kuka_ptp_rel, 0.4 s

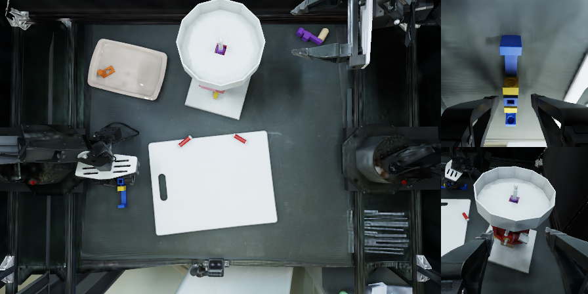R joints -66 -17 33 77 61 -105, 233 -151 298, 0 94 -34, 99 4 10, 61. L joints 8 -8 62 -35 42 -59, -67 273 22, -41 -3 -91, 6 -100 0, 43. Camera 15 -8 701, 3 -1 -100, 0 -100 1

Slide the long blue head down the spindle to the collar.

R: GRIP(61.6)
L: PTP_REL {A1 0.28, A2 0.19, A3 0.26, A4 -0.74, A5 -0.12, A6 0.80}
L: GRIP(0.0)
